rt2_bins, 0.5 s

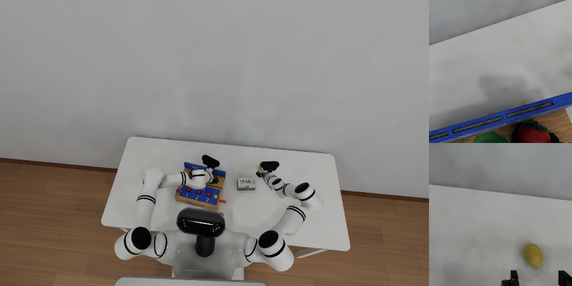R 486 -319 66, 59 5 -81, 9 -100 0, 57. L 425 -12 93, 36 -19 -91, -46 -89 1, 42. Camera -112 -28 1396, 51 1 -86, 4 -100 1

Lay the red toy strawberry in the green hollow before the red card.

0 129 123 124 128 128 128 21 128 128 128 128 128 128 135
